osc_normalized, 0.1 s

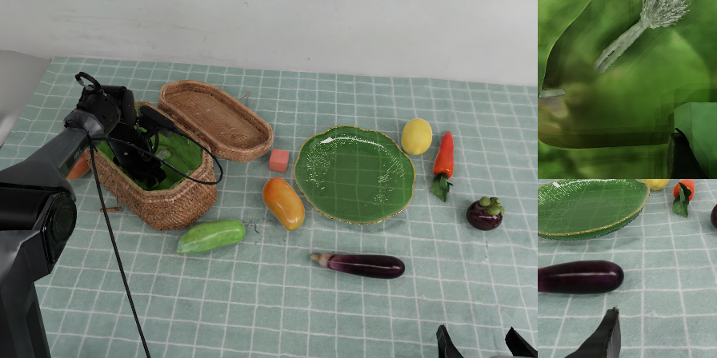R 168 -279 117, 92 10 -38, 7 -99 -9, 99. L 441 301 45, 6 1 -100, -53 -85 -4, 32. Camera -14 3 739, 56 6 -82, 10 -99 0

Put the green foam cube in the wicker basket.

[0.000, 0.000, 0.000, 0.000, 0.000, 0.000, -1.00, 0.000, 0.000, -0.003, 0.000, 0.002, 0.004, -0.06]
